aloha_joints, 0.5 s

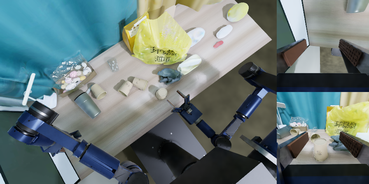R joints -76 77 -111 -74 99 101, 322 -170 129, 99 12 -8, 12 -99 -1, 74. L joints -9 133 81 -89 111 22, 411 382 228, -19 12 -97, 3 -99 -13, 75. Camera 324 61 976, 14 -10 -98, -58 -81 0
[-0.153, 2.325, 1.417, -1.562, 1.942, 0.381, 0.99, -1.329, 1.348, -1.930, -1.300, 1.720, 1.759, 0.98]

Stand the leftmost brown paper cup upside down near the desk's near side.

[-0.113, 2.170, 0.775, -1.614, 1.903, -0.113, 0.99, -1.552, 1.232, -2.032, -1.502, 1.683, 1.756, 1.00]
